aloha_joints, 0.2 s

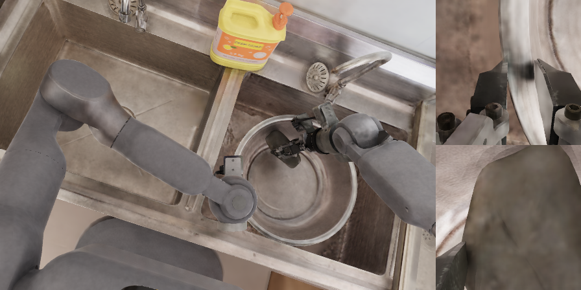R joints 27 39 -93 85 79 -41 -19, 467 -233 -125, 1 26 -97, 71 -68 -17, 69. L joints -1 -82 72 -106 -138 -31 -75, 298 -133 -105, 23 -18 -96, 30 -92 25, 17. Camera 141 54 852, 26 -10 -96, 30 -94 18
[-0.012, -1.423, 1.264, -1.848, -2.409, -0.545, -1.314, 0.19, 0.463, 0.673, -1.631, 1.489, 1.386, -0.715, -0.334, 0.78]

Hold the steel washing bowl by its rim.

[-0.012, -1.423, 1.264, -1.848, -2.409, -0.545, -1.314, 0.00, 0.503, 0.642, -1.672, 1.497, 1.703, -0.722, -0.052, 0.33]
